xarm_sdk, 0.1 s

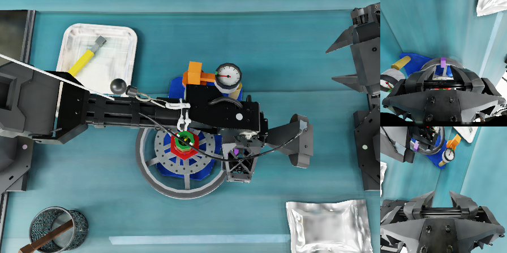R 110 -250 234, 23 45 -86, 88 29 38, 44. L -12 -87 85, -1 -3 -100, -100 9 0, 43. Camera -163 5 775, 28 1 -96, 0 -100 -1
right.set_servo_cartesian([110.4, -250.4, 233.8, 156.1, -19.3, 116.5])
right.set_gripper_position(538)
left.set_servo_cartesian([-12.2, -87.1, 85.4, 179.9, -1.9, -95.1])
left.set_gripper_position(522)

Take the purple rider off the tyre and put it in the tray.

right.set_servo_cartesian([110.4, -250.4, 233.9, 156.1, -19.2, 116.5])
right.set_gripper_position(552)
left.set_servo_cartesian([-11.1, -83.6, 68.2, 179.9, 0.1, -95.2])
left.set_gripper_position(534)
